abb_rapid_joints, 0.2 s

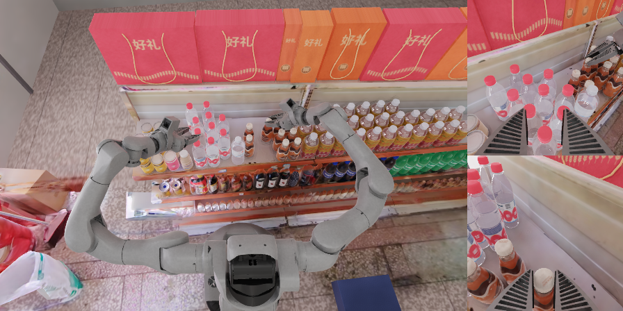R joints 7 -59 -67 -93 61 -54 32, 679 -132 170, 45 55 -71, 78 -63 0, 30. L joints 38 85 -6 -122 -116 74 10, 519 216 306, 63 -44 -64, -57 -82 0, 53. Camera -140 42 1267, 50 0 -87, -1 -100 -1
T_ROB_R: MoveAbsJ [7.2,-58.6,-66.6,-92.8,61.4,-53.9,31.7], vmax, fine, tool0;
T_ROB_R: g_MoveTo 30.5;
T_ROB_L: MoveAbsJ [38.2,84.7,-6.4,-122.0,-116.4,74.0,10.5], vmax, fine, tool0;
T_ROB_L: g_MoveTo 52.5;

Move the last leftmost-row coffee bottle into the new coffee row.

T_ROB_R: MoveAbsJ [6.6,-57.6,-65.3,-93.4,64.1,-55.9,27.1], vmax, fine, tool0;
T_ROB_R: g_MoveTo 18.4;
T_ROB_L: g_MoveTo 53.8;
